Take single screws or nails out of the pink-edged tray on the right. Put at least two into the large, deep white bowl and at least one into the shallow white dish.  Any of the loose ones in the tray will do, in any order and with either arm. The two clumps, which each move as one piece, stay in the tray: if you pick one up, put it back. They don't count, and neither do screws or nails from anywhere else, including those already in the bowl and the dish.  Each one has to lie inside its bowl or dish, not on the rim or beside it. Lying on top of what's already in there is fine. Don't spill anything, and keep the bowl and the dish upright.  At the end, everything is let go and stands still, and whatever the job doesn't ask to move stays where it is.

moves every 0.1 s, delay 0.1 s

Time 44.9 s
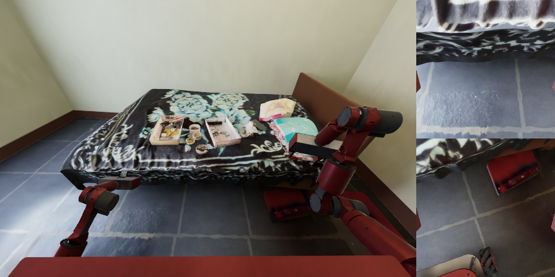C538 R606619365514592538594500467092e605625314 L394667372497567574600504501092e387660252 E500537

B518505510
B518505510
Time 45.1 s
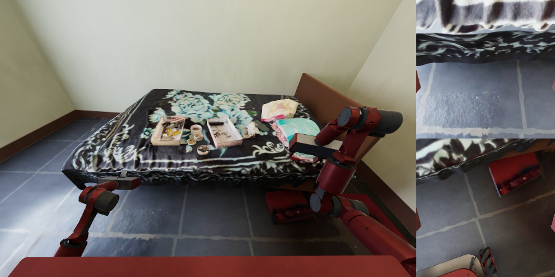C538 R607615364514592538594500466092e605622313 L395664373498567574600504499092e386657253 E500537

B519504510
B519504510
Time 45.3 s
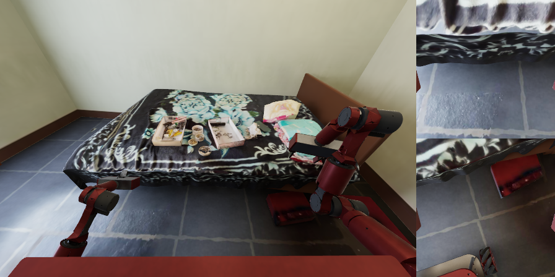C538 R605611364514592538594500466092e603618313 L393660373498567574600504500092e385653252 E500537

B519504510
B519505510
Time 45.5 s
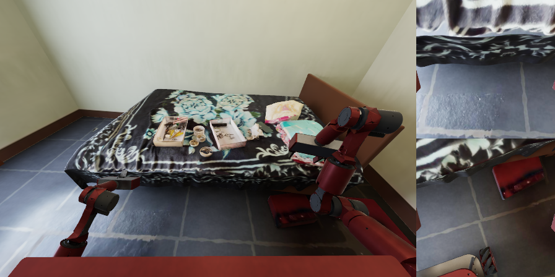C537 R609614367514592538594500466092e607620316 L397662374497567574600504500092e389656254 E500537

B519505509
B519505509
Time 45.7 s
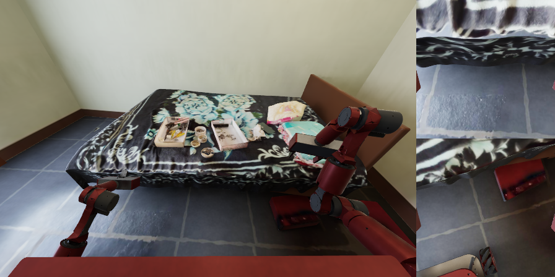C538 R607617364514592538594500466092e605623313 L395665371497567574600504500092e387658251 E500537

B519504510
B519504510
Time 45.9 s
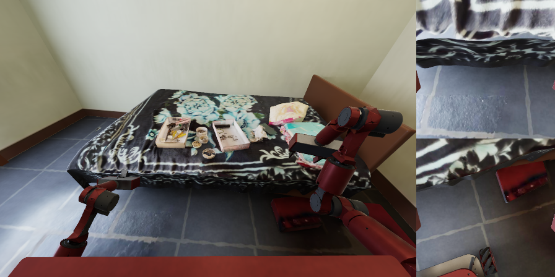C538 R607615364514592538594500466092e604622313 L395664373498567574600504499092e386657253 E500537

B519504510
B519505510
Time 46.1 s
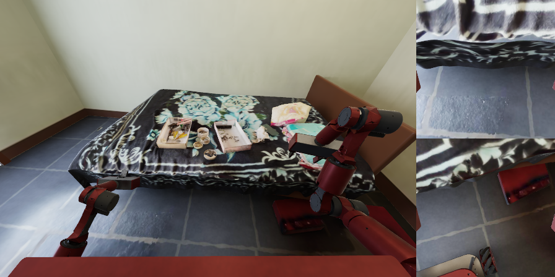C537 R607614368514592538594500466092e606620317 L395662376497567574600504500092e387656256 E500537

B519505509
B518505510
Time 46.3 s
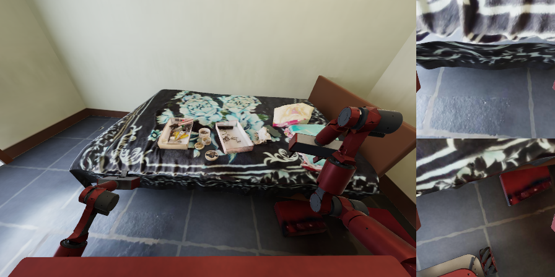C538 R604620368514592538594500466092e602626317 L392668376497567574600504500092e384661255 E500537

B518505510
B518504510
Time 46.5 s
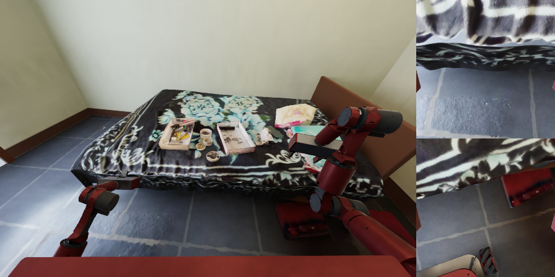C538 R604620368514592538594500466092e602626317 L392668375497567574600504500092e384661255 E500537

B519504510
B519504509
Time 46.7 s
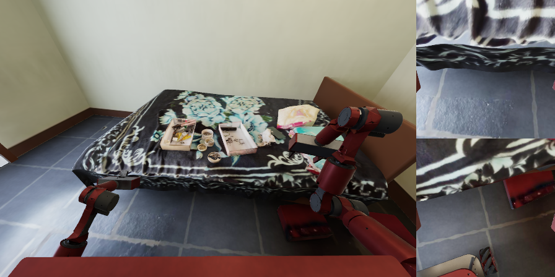C537 R607616368513592538595500467092e606622317 L395664373497567574600504501092e388657253 E500537

B519504510
B519505510
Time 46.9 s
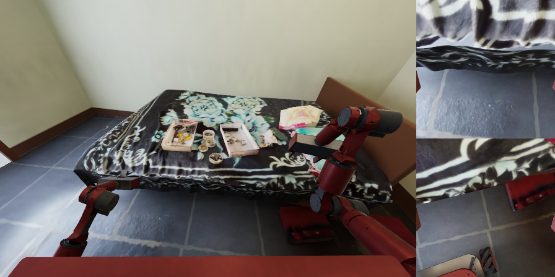C538 R606617366514592538594500466092e604623315 L394665374498567574600504500092e386659253 E500537

B519505510
B519505510
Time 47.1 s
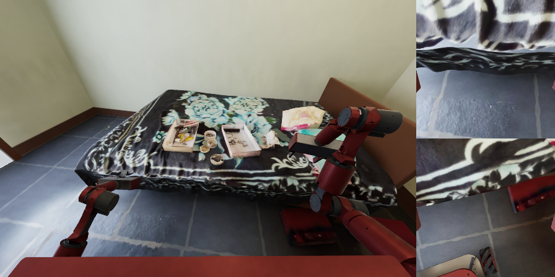C537 R607616369514592538594500466092e605622318 L395664377498567574600504500092e387658256 E500537

B519504510
B519504509
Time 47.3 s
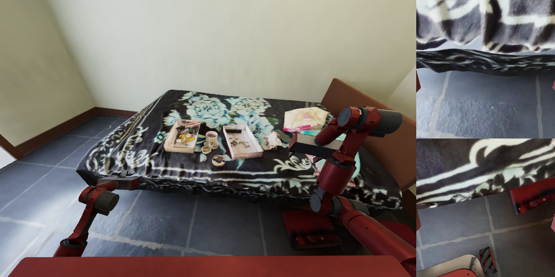C538 R606616367514592538594500466092e604622316 L394664376498567574600504500092e385658255 E500537

B519504509
B519505510
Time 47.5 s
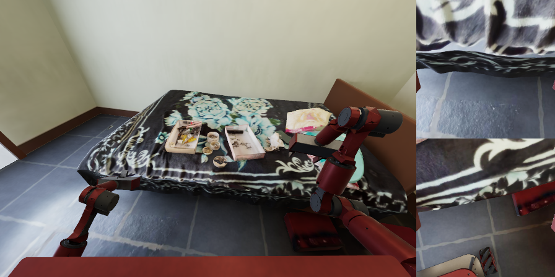C537 R605618367514592538594500466092e603625316 L393667377498567574600504499092e384660257 E500537

B519505510
B519505510
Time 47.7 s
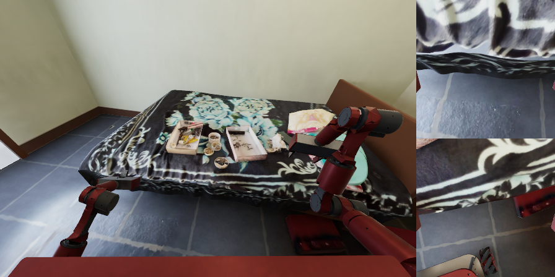C537 R605614366514592538594500466092e603621315 L393663374498567574600504500092e385656253 E500537

B519504510
B519504510
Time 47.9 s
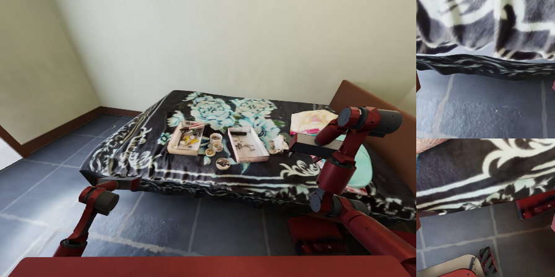C537 R609620368513592538594500467092e608626317 L397668374497567574600504501092e390662253 E500537

B519504509
B519504509
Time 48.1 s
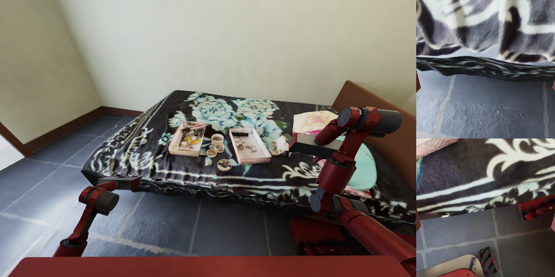C537 R609620368513592538594500467092e608626317 L397668374497567574600504501092e390662253 E500537

B518505510
B518505510
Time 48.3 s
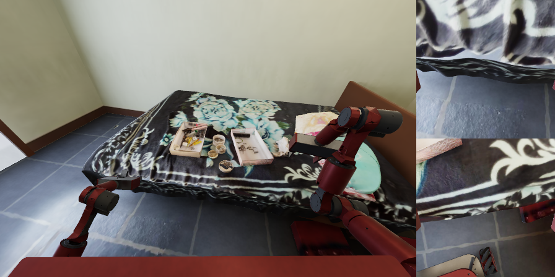C538 R604613364514592538594500466092e602620313 L392662371497567574600504500092e384655251 E500537

B518505510
B519504510
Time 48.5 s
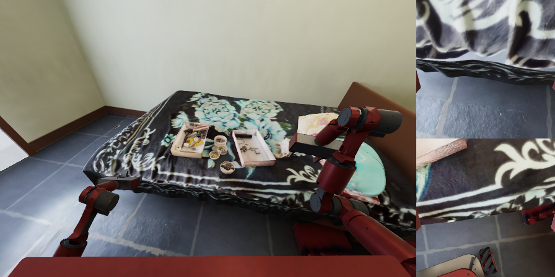C537 R604613371514592538594500465092e601620320 L392662380498567574600504499092e383655260 E500537

B519504509
B519504510
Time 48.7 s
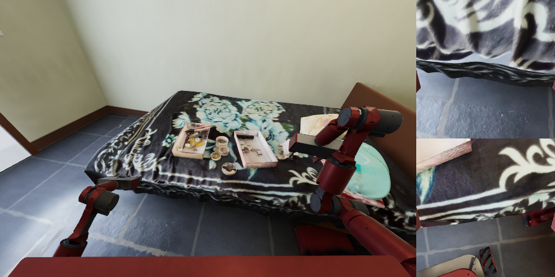C537 R608615365514592538594500466092e606621314 L396663374498567574600504500092e387657253 E500537

B519504510
B519504510
